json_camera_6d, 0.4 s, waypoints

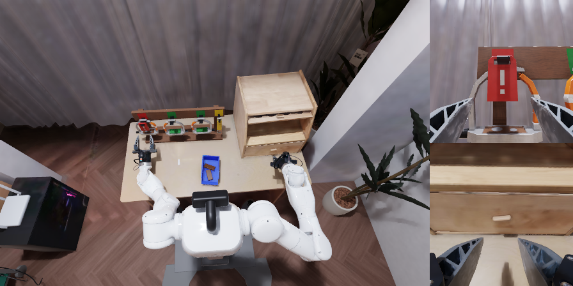R 382 88 1315, -8 -34 94, 99 -11 5, 44. L -437 -34 1377, -5 -99 13, 100 -5 1, 69. Camera 1333, -1 -50 -87
{"right": {"position": [0.382, 0.088, 1.315], "rotation": [-0.086, -0.936, -0.342, 0.993, -0.108, 0.046], "gripper": 0.044}, "left": {"position": [-0.437, -0.034, 1.377], "rotation": [0.005, -0.127, -0.992, 0.999, -0.046, 0.011], "gripper": 0.069}}

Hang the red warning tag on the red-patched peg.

{"right": {"position": [0.382, 0.088, 1.315], "rotation": [-0.087, -0.936, -0.342, 0.993, -0.109, 0.046], "gripper": 0.045}, "left": {"position": [-0.437, -0.031, 1.377], "rotation": [0.003, -0.127, -0.992, 0.999, -0.048, 0.009], "gripper": 0.070}}
